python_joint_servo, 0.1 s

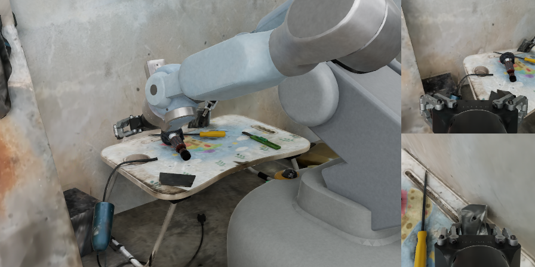R joints -1 68 -68 45 67 -23 -11, 626 -109 27, 35 32 -88, 67 -74 -1, 54. L joints 110 -65 -50 -113 -21 10 20, 297 339 175, 78 -21 -59, -25 -97 0, 104. Camera -593 865 581, 73 -58 -37, -62 -78 0
right.servo_j([-0.025, 1.180, -1.192, 0.793, 1.168, -0.406, -0.193])
right.gripper.move(0.054)
left.servo_j([1.927, -1.141, -0.876, -1.975, -0.366, 0.168, 0.355])
left.gripper.move(0.104)

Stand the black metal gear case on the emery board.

right.servo_j([-0.005, 1.125, -1.196, 0.905, 1.159, -0.434, -0.173])
right.gripper.move(0.014)
left.servo_j([1.887, -1.094, -0.838, -2.044, -0.345, 0.356, 0.321])
